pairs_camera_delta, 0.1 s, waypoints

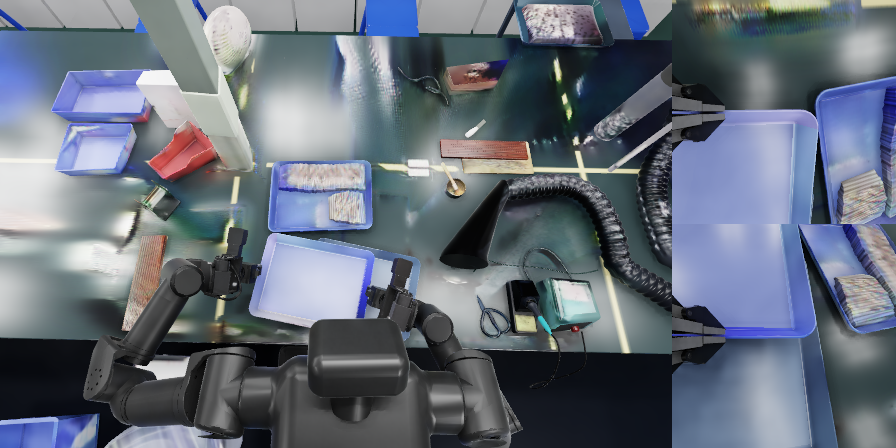R 107 205 1123, -28 -7 96, 91 30 28, 2. L -246 141 1143, 26 4 96, 96 12 -27, 3. Camera 1211, 0 -35 -94

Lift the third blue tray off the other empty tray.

R: position x=-16 y=-1 z=+1 rotation rx=-0.4 ry=+0.1 rz=+1.2 grip=-2 | L: position x=-18 y=+1 z=+2 rotation rx=-0.7 ry=+0.7 rz=+0.7 grip=-3
